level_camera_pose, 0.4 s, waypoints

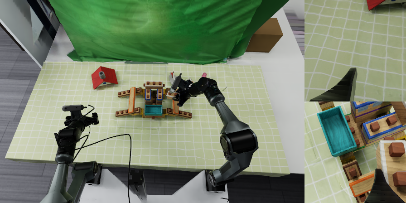R 120 814 448, -44 86 23, 39 -5 92, 31. L -326 818 340, -7 74 67, 99 -2 12, 91. Camera 977, 0 89 46, 100 0 0
R530703362456586523539495592031 L419705335493574567599498512091

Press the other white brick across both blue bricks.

R505696364429570503502498600000 L419704335493574567599499512091
